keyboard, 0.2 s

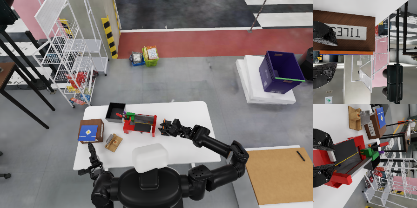R 29 1218 581, -77 47 44, 50 0 87, 27. L -525 1308 474, -43 0 90, 0 -100 0, 36. Camera 1424, 0 84 55, 100 0 0

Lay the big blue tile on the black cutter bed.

L> d1 x1
